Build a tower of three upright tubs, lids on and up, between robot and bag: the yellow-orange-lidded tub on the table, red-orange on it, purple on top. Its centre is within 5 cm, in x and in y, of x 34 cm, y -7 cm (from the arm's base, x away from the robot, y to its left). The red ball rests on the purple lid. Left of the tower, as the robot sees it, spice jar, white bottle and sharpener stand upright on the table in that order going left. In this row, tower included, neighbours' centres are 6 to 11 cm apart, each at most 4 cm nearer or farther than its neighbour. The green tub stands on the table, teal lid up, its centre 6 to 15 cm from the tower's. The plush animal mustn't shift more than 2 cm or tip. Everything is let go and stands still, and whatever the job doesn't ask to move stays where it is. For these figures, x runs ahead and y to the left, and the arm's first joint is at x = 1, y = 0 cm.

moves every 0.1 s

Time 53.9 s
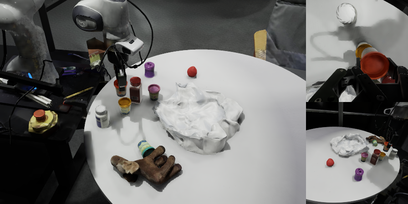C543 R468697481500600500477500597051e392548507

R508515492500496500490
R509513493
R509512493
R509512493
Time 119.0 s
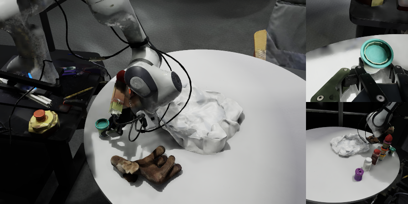C543 R452722451428569506507499600042e438578478

R511504499
R511504499
R510504499
R506503500
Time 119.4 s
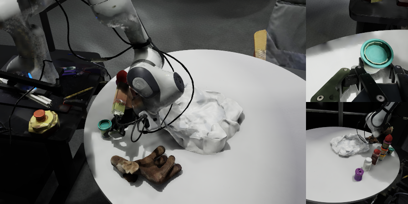C543 R455723450428569506508500600042e439580478

R502501500
hold
hold
hold
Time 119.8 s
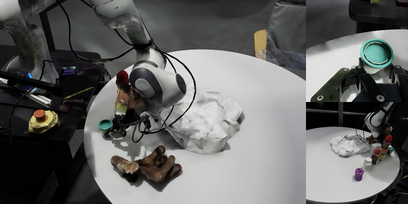C543 R455723450427568506509500600042e440581478

hold
hold
R500501500500500500529
R500501500500500500529
R500501500500500500529
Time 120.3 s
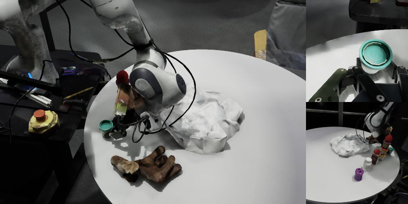C543 R455724450427568506509500600055e440581478

R500500500500500499521
R500499500500500499511
hold
hold
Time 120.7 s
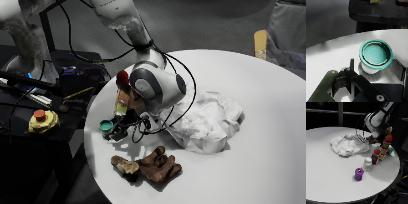C543 R455724450427568506509500600071e440581478

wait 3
R499498500
R499498500
R498498500
R498488500
R498479501
